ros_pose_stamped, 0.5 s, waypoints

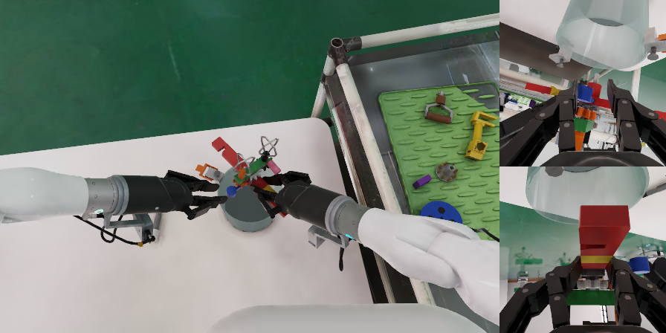R 548 -23 215, 48 57 -66, -70 70 10, 26. L 525 70 218, 27 -68 -69, 82 54 -21, 32. Camera 235 -3 1037, 40 1 -92, 2 -100 0
right_pose: {position: {x: 0.5476, y: -0.0226, z: 0.2153}, orientation: {x: -0.330, y: 0.849, z: 0.198, w: 0.362}}
right_gripper: {position: 0.0259}
left_pose: {position: {x: 0.5247, y: 0.0699, z: 0.2178}, orientation: {x: 0.400, y: 0.827, z: -0.268, w: 0.290}}
left_gripper: {position: 0.0322}

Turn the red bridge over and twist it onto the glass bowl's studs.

right_pose: {position: {x: 0.5567, y: -0.0160, z: 0.2289}, orientation: {x: -0.176, y: 0.852, z: 0.286, w: 0.402}}
right_gripper: {position: 0.0000}
left_pose: {position: {x: 0.5337, y: 0.0700, z: 0.2267}, orientation: {x: 0.229, y: 0.880, z: -0.326, w: 0.257}}
left_gripper: {position: 0.0329}
